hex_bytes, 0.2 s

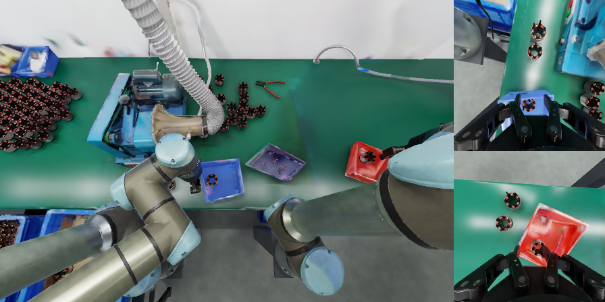R 655 691 210, -1 100 0, -100 -1 -4, 58. L -113 678 125, 0 100 0, -20 0 98, 58. Camera 788, 0 95 32, 100 0 0

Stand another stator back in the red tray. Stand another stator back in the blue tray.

81F7D97F98018007AC5678838138007FD7FB78C572
